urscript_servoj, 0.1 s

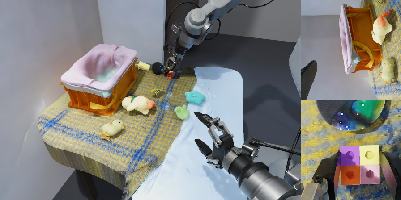R joints -13 30 -55 98 122 -10 54, 467 -316 25, 32 -12 -94, -34 -94 0, 44. L joints 66 -7 38 -112 46 4 -48, 289 169 190, 69 -70 -16, -16 7 -99, 88. Camera 291 561 601, 22 -73 -65, -96 -29 0
servoj([-0.2291, 0.5253, -0.9567, 1.7173, 2.1209, -0.1802, 0.9459]) # right
rq_move(144) # right
servoj([1.1585, -0.1229, 0.6648, -1.9606, 0.7995, 0.0766, -0.8343]) # left
rq_move(31) # left

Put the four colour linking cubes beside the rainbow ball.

servoj([-0.2307, 0.5289, -0.9572, 1.7093, 2.1191, -0.1821, 0.9426]) # right
rq_move(108) # right
rq_move(30) # left
